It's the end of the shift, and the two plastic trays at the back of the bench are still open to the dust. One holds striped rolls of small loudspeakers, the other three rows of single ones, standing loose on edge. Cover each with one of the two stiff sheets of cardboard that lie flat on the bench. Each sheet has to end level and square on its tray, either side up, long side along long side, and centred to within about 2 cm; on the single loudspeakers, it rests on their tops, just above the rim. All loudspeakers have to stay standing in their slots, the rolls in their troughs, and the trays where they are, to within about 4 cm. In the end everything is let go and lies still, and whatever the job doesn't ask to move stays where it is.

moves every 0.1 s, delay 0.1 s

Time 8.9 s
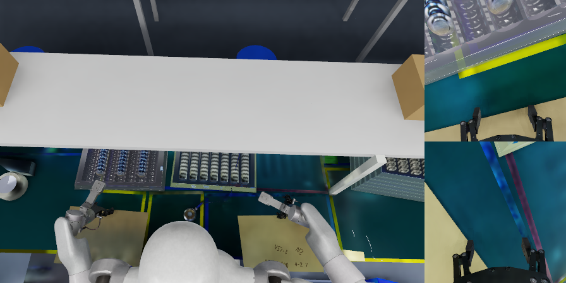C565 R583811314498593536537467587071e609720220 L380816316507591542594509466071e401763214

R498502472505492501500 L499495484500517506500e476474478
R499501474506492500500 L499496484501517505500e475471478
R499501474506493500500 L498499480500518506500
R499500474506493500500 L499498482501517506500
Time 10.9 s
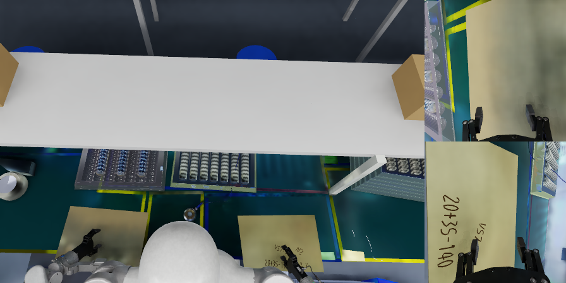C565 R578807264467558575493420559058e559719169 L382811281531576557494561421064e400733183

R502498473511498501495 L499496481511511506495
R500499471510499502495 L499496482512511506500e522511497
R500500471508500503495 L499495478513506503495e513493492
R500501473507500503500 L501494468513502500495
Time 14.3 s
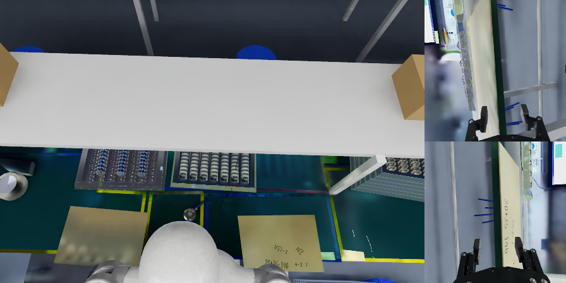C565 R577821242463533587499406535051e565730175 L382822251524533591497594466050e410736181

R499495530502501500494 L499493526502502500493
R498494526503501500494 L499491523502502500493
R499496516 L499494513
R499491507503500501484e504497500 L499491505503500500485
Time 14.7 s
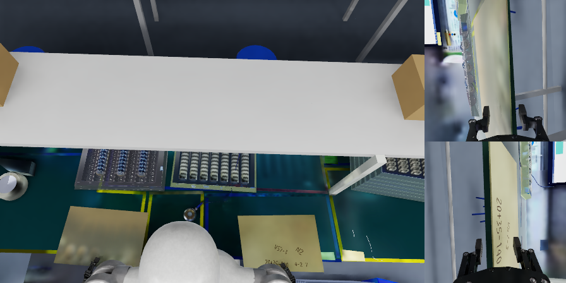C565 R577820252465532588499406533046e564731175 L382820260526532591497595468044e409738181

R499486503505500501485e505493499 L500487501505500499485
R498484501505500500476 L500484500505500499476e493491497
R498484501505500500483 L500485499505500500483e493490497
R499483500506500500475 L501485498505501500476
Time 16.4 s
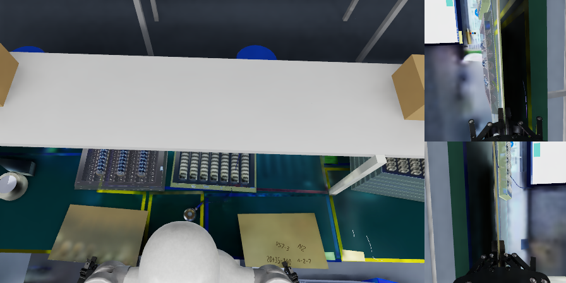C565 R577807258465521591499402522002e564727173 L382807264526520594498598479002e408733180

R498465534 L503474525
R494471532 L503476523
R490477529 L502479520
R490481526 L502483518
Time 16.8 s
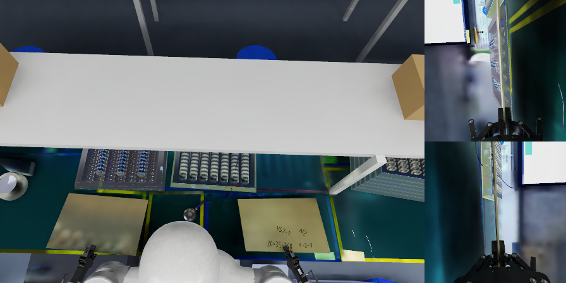C565 R576795272465521591499402522002e561724171 L383797275526520594498598479002e411731178

R485487525e484512499 L503486519
R479493527e480516500 L503488522
R478492529501502501499 L504487524e495500501
R476494528 L505490526e494501502
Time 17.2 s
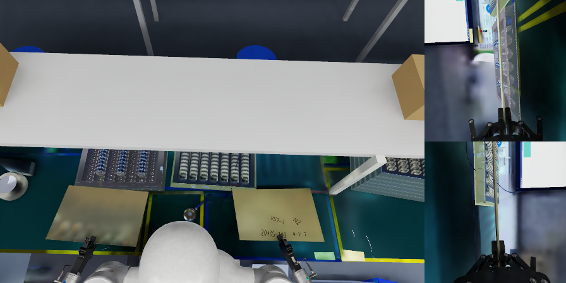C565 R570791282465522591499403523002e556728171 L384792283526521594498598479002e411731177

R474496527 L506495526499500500499
R473497528 L506495527
R484496517 L505495517
R484496517501501501499e502504502 L505498518
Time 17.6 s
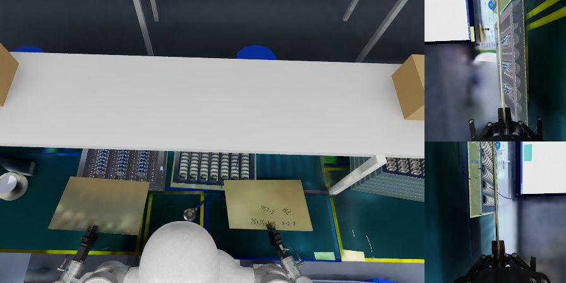C565 R560791292466522591499403523002e552732172 L386790292525522594498598478002e410733179

R478499523e503506504 L505500524500499499499
R471497526 L507498530
R483496517 L505498518
R484496517501500501499 L505498518500500500498
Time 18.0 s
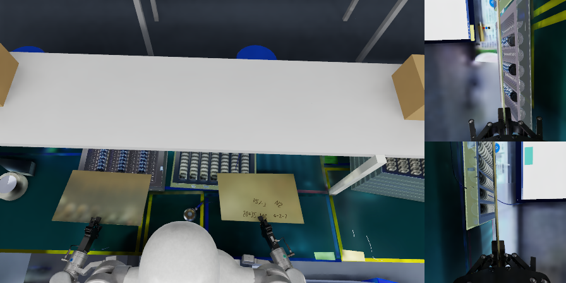C565 R552791300466522591500403524002e552736174 L387790301524522595499598478002e409737181

R478499523499501500499 L505500524
R472496528e503515509 L507497530
R483495517e509507506 L505498519
R482496516 L505498518500500500498
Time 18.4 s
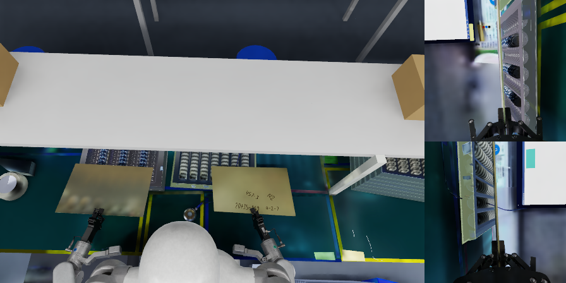C565 R544791308468524592500403525002e551741177 L389790309523523595499597477002e407741185

R478498522500500501499 L505500524
R473496528 L507497530500500500499
R483495518e504512509 L505497519
R483495518501501501499e506511510 L506497518
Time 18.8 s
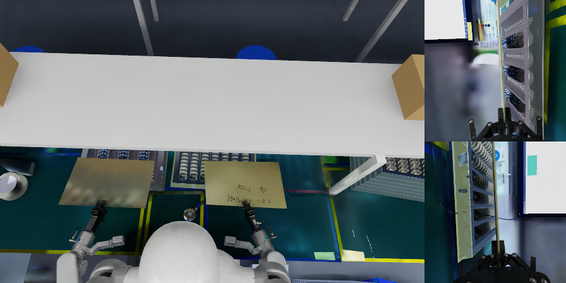C565 R536791316468524591500403526002e551747181 L391790318522524594499597475002e405746189

R477498522 L505500524500499499498
R472496527 L506498530
R483496518 L505498518
R483496517500501501499e504513514 L505498518500500500498
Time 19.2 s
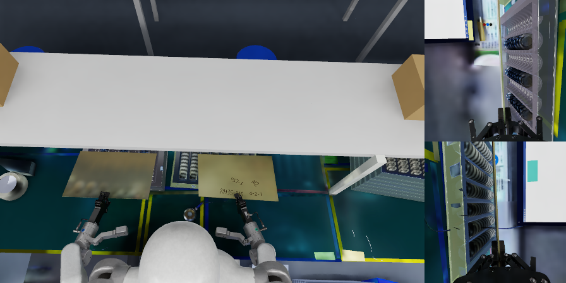C565 R528791324468524592500403526002e551753186 L392790326521524595499597475002e403750194

R478499522e504517519 L505500524
R471497526 L507497530
R483497517 L504498518
R483496518 L504498518500500500498
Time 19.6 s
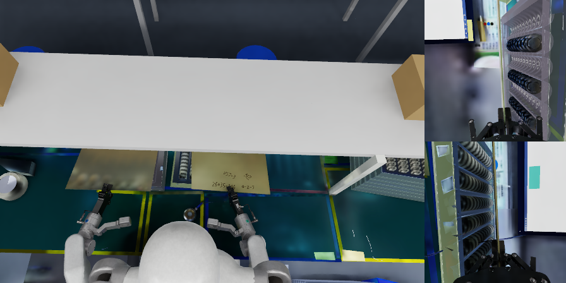C565 R520791332469525592501404527002e551759193 L394790335521525595499597475002e401754200

R478499523e501516524 L505500524
R473497527500501501499e502519529 L507497529500499500499
R483497517 L504498518
R485497515 L504500513
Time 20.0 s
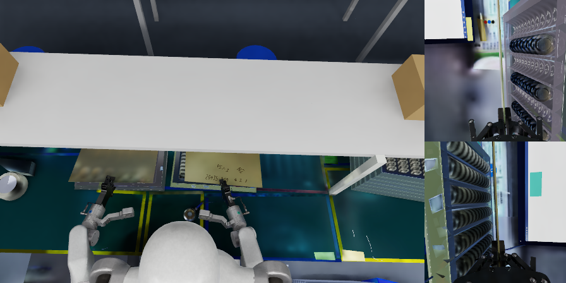C565 R513791340470526592501404528002e550765201 L396790343519526595500596473002e400758206

R485501516 L503504512
R483499516e503510521 L503503513
R487499514e508508519 L502503511
R489500511 L502502509
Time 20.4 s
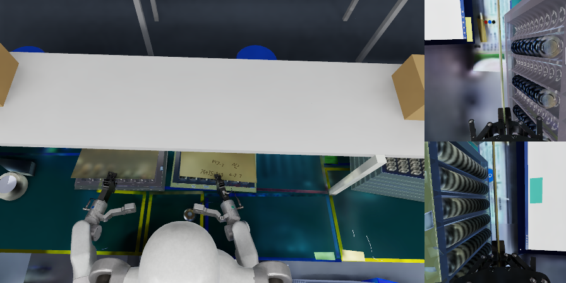C565 R507792346470526592502404528002e549768207 L397791348519526595500596474002e400760209

R494500507 L502501505
R496502504 L501502503
R498505503e509502508 L500504503
R498505503e511502508 L501504503
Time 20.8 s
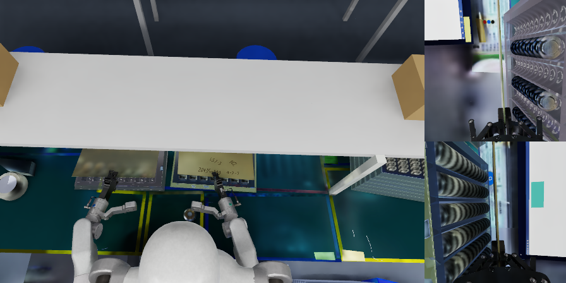C565 R505793348470526592502404528002e550770211 L397792349519526595500596473002e400761211

R499505503 L501503503
R498505503 L501503503
R498505503 L502504503
R498504503 L502503502
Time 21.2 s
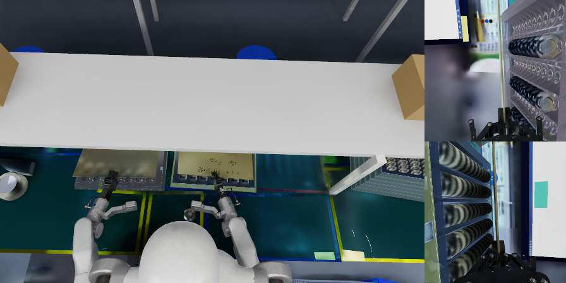C565 R505795349470526592501404528002e552770213 L397794350519526595500596473002e400762212

R499501502e506501505 L501501502
Re506500503 L501499502
L502499501
L502499501
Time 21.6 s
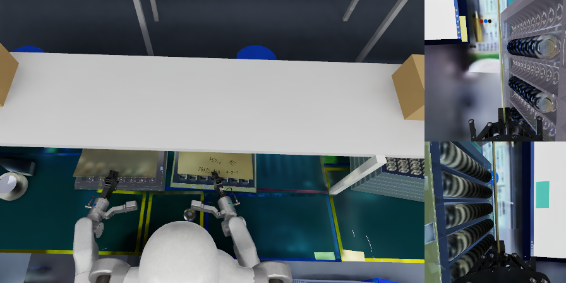C565 R505796350470526592501404527002e553770214 L397795350519526595500596473002e400762213

L502499501
hold
hold
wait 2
R500503500494500500514 L500503500494500500514
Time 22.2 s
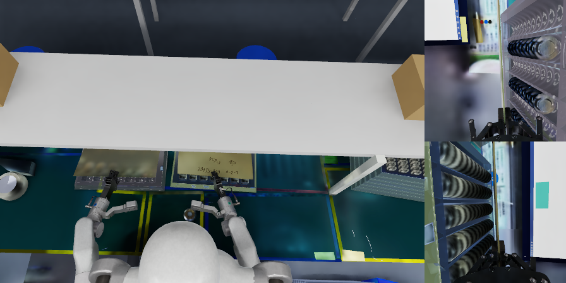C565 R504796350470526592501404527002e553770214 L397795351519526595500596474002e400762213

R501507499488501500514 L500507500488500500513
R502505500488501501525 L498506501488500500525
R501503501489501502517 L498506501488500500517
R502504502488501501525 L498506501487500501525
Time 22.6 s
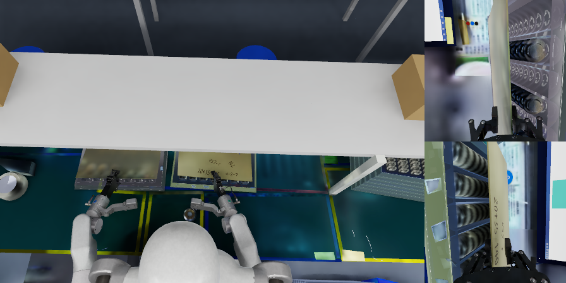C565 R505800349470540586502410543024e553771216 L397798350520541589500591458023e398761215

R502504502488500501517e505504516 L499505501488500501517
R502503502489500501525e506504518 L500506501488500500525
R503504502489500500517 L500507500488500500517
R501500492494501500510 L499503491493500501510
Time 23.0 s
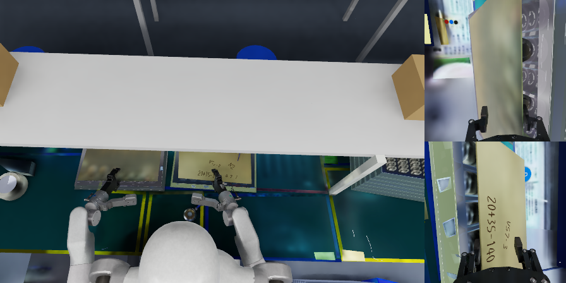C565 R505803348469555577503419559054e554772220 L397802350519557580500581442053e394761218

R500498481 L499500480
R503496473 L492498473
R509494474e516490478 L488494474
R511494480e515491483 L488494480
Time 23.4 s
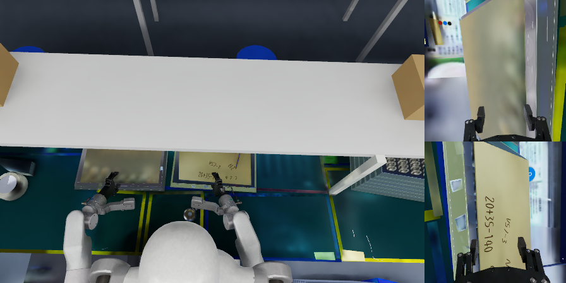C565 R506801341470557576504421561060e555770216 L396800343519560578499579439059e393758214

R516489478 L482490479
R523482475 L475483476
R516489483 L482490483
R506499493 L493499493
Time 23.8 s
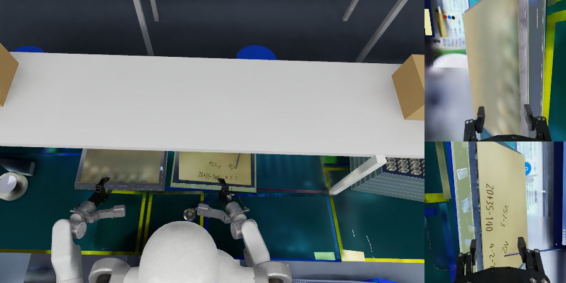C565 R512795333470557576504421561060e561766209 L389794336519560578499579439059e392754208

R501501498 L499502498
L498501498
L498502498
L499502499
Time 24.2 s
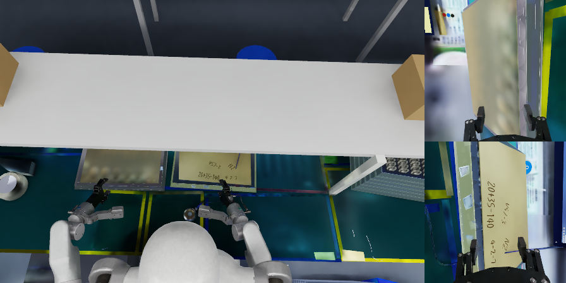C565 R513795332470557576504421561060e562765207 L388794335519560578499579439059e392753207

hold
hold
hold
hold
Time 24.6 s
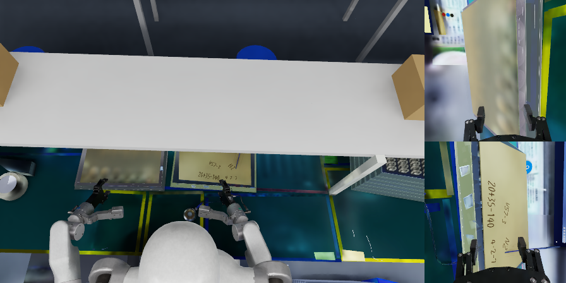C565 R513795332470558576504421561060e562765207 L388794335519560578499579439059e392753207

hold
hold
hold
hold
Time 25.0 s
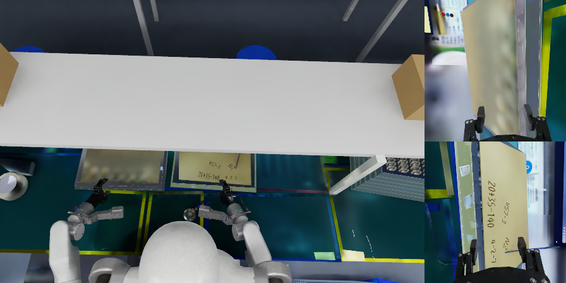C565 R513795332470558576504421561060e562765207 L388794335519560577499579439059e392753207

hold
hold
hold
hold
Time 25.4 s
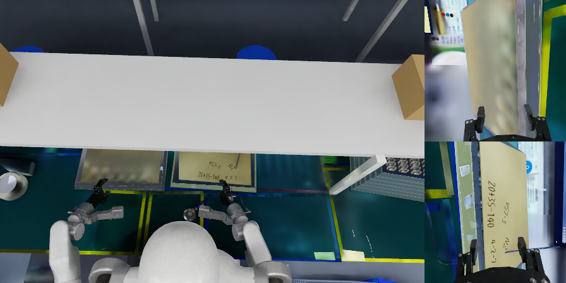C565 R513795332470558576504421561060e562765207 L388794335519560577499579439059e392753207

done
